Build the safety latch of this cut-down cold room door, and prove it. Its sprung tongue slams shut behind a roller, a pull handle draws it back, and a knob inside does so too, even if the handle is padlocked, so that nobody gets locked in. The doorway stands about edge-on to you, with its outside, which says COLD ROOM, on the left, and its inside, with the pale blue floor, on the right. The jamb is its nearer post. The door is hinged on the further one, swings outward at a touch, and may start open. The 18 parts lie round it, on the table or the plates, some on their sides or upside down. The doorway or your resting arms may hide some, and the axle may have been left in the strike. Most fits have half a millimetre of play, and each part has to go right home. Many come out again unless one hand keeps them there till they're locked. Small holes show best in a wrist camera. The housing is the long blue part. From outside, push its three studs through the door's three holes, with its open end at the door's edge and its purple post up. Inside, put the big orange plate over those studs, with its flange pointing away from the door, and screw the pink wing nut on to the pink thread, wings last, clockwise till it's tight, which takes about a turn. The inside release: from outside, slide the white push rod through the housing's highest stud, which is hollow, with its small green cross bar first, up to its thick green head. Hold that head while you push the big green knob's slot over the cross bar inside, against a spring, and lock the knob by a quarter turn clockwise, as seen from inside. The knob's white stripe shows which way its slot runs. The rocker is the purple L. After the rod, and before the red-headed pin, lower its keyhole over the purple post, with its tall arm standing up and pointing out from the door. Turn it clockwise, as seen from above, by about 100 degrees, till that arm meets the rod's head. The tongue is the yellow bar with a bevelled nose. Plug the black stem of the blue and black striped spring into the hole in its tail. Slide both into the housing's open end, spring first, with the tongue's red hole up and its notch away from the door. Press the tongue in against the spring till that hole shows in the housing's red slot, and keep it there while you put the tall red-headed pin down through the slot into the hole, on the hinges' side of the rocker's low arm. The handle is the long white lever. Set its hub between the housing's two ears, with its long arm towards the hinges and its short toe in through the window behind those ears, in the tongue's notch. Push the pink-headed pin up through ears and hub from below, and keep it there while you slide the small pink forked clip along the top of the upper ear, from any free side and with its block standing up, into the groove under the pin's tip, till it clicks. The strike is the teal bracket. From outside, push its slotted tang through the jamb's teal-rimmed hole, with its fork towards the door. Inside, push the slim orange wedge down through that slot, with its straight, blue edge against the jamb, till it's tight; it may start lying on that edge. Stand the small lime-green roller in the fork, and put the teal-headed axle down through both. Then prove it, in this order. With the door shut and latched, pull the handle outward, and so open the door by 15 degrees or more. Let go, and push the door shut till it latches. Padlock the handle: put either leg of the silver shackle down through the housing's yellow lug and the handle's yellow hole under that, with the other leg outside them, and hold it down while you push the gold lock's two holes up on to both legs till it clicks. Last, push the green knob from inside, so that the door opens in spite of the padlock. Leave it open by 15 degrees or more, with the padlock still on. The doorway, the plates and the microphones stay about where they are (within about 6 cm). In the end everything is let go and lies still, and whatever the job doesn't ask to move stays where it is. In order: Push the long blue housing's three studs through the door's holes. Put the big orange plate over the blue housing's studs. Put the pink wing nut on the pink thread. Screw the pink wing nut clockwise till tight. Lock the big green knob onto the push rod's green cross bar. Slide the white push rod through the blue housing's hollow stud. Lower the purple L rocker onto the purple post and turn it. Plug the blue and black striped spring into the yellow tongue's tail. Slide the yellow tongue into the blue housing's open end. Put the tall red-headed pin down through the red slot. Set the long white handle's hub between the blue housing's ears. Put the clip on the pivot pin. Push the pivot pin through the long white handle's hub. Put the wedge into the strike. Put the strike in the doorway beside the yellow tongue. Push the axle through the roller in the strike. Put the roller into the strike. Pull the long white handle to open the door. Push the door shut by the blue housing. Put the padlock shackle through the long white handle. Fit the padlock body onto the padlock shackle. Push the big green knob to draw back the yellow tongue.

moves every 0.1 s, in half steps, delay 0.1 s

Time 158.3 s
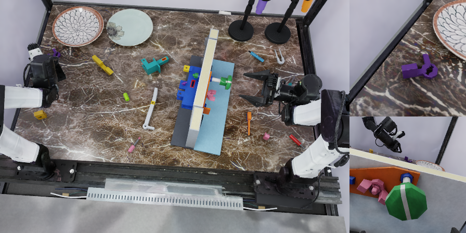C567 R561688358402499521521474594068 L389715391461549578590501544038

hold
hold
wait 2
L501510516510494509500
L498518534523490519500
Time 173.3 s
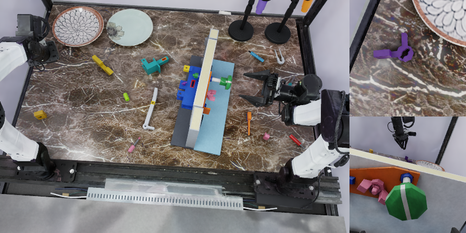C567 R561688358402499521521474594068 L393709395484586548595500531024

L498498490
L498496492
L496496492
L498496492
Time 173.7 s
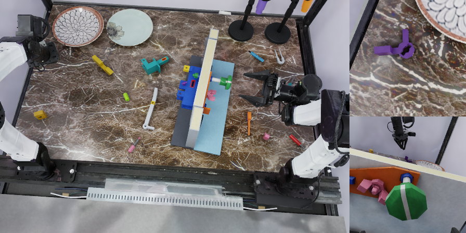C567 R561688358402499521521474594068 L393709395484587547595500531024

L498498494
L498500496
hold
hold
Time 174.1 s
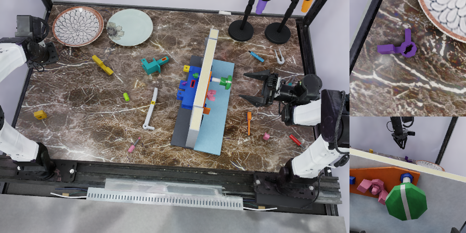C567 R561688358402499521521474594068 L392708394483586548595500533024

hold
L485510511516500507514
L469520520531498515514
L459530528543498518509
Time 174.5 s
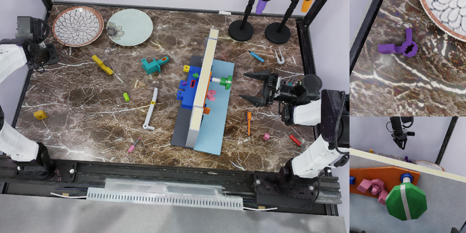C567 R561688358402499521521474594068 L392711393482586548594501533033

L456520544553498521500
L453504558561496523500
L449490565565494525500
L453482564563494523500
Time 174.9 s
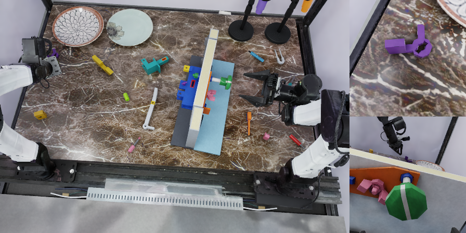C567 R561688358402499521521474594068 L388720392475575561594503534038

L457480562559494521500
L463476554551496518500
L466474550545496514500
L470480548535496510500
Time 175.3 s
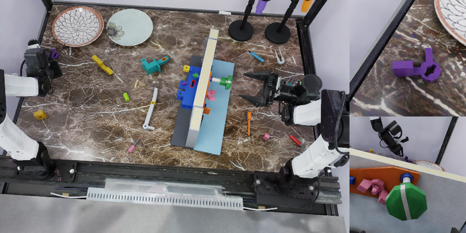C567 R561688358402499521521474594068 L385723397469559575593502537038

L472492545524498507500
L474506545514498505500
L474508543510500506500
L478498545508500504500
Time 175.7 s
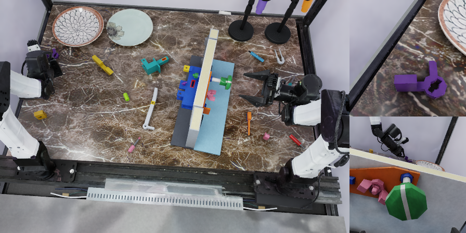C567 R561688358402499521521474594068 L382725401467553578592501538038

L478492545510502504500
L480490543510502504500
L482498539508502504500
L486498533506502504500
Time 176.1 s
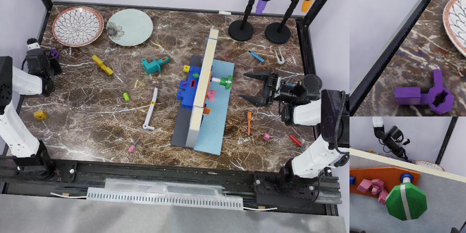C567 R561688358402499521521474594068 L380727404466552578592501540038

L486496533506504504500
L484494535508504504500
L482496537506502502500
L486496533506502502500
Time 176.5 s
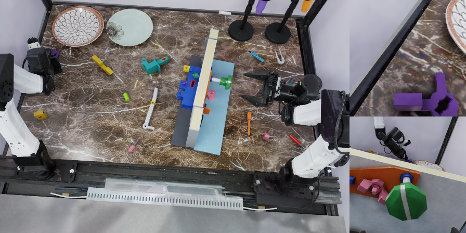C567 R561688358402499521521474594068 L380728406465552578592501540038

L487492529506504502500
L491494522506504502500
L491496518504504502500
L491496518504504502500
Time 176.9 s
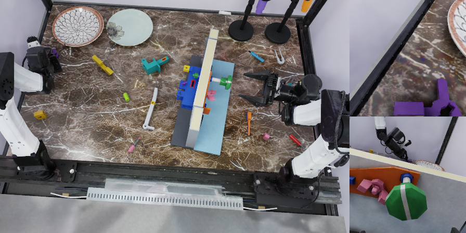C567 R561688358402499521521474594068 L379728407465552578591501540038

L491494520506504502500
L493494518506504502500
L497492514
L500492508
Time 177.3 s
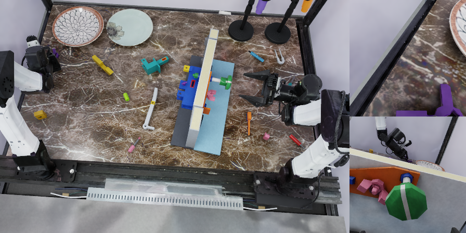C567 R561688358402499521521474594068 L378728409465551579592501540038

L500494504
hold
hold
hold
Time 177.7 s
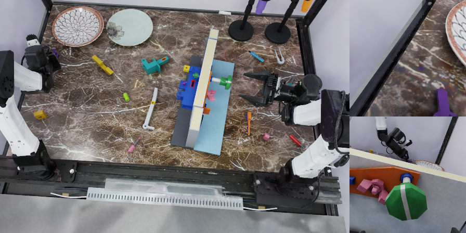C567 R561688358402499521521474594068 L378727410466549580592501538038

hold
L500502498498498500474
L500500498498498500474
L500500498498498500483
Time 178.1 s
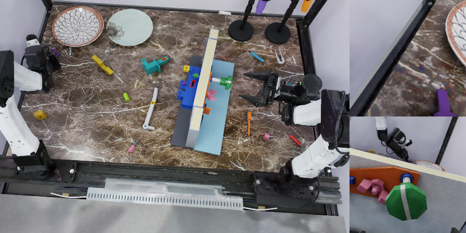C567 R561688358402499521521474594068 L378727410466549580592501538026

L500502500498498500489
L500502500498500500490
L500502500500500500490
L502502498
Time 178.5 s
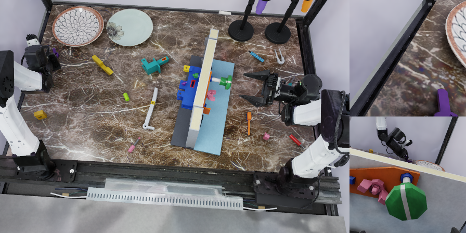C567 R561688358402499521521474594068 L378727410466549580592501538023

L502502498
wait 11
R498498492486510501500 L504486492494500498490
R493496484470518503500 L507468486488498499490
R493492470458526504500 L527448477490500498490
R494494466452530504500 L543430474494502498490
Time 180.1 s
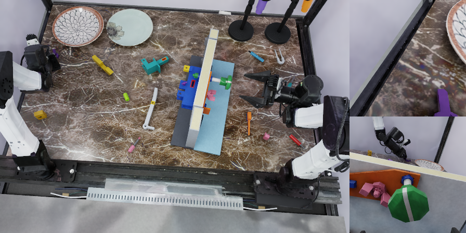C567 R561686356403499525525478594068 L378726409466552579592502538023

R495506476454524504500 L543442480
R497516482452520504500 L551458473498504496490
R497524486450518504500 L554472467496506498490
R497526478450518504500 L568468465496510498490
